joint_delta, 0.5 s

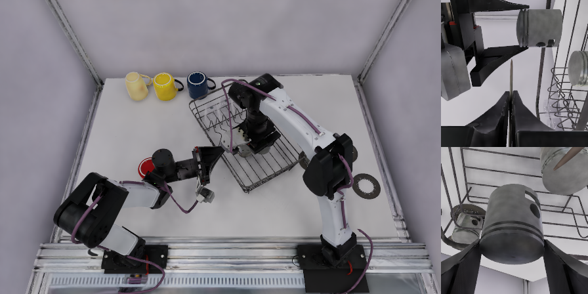R joints 36 120 121 -93 1 -91, 332 -103 174, -3 -2 -100, 80 61 -4, 58. L joints -30 87 22 64 47 91, 278 29 189, 23 -97 -1, -1 1 -100, 2. Camera -156 7 954, 51 3 -86, 0 -100 -3

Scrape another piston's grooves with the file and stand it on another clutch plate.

R552400392526500381459 L480500500500500500498
